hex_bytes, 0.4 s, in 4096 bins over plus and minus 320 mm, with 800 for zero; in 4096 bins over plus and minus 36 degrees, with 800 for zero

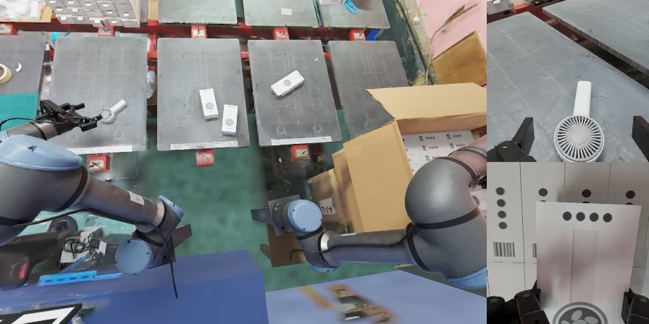R 956 697 148, -1 100 0, 11 0 -99, 62. L -559 886 430, 45 55 70, 84 0 -54, 88. Camera 986, 11 97 24, 99 -11 0

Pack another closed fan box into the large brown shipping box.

7FC7F28207FD81A7FFC06800800800800800800000
